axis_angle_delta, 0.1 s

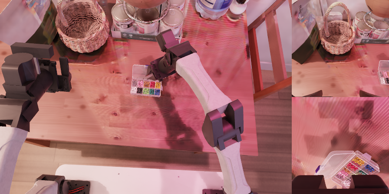R 437 18 76, 13 28 -95, -83 -49 -26, 11. L 343 297 257, 78 -2 -62, -2 -100 0, 74. Camera 72 13 933, 31 1 -95, 6 -100 1

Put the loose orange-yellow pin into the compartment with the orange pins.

right position: -1.4 -1.0 0.7; rotation: -0.29 -0.06 0.96 13.4; gripper: 1.0
left position: 0.0 0.0 0.0; rotation: -0.37 0.89 -0.25 0.1
